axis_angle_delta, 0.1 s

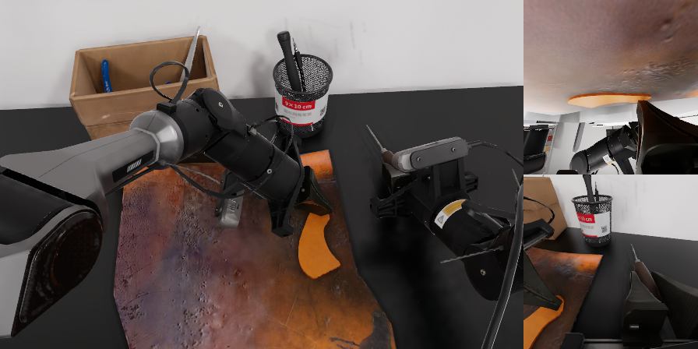R 458 -168 34, 88 24 -40, 26 -96 1, 22. L 407 -54 23, -5 -67 -74, 99 -15 7, 0. Camera 40 30 575, 61 -1 -79, -4 -100 -2

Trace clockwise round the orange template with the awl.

right position: -1.1 -1.7 5.6; rotation: -1.00 -0.08 0.01 8.1; gripper: 0.0
left position: -0.5 1.0 -2.8; rotation: 0.95 0.30 0.00 1.6
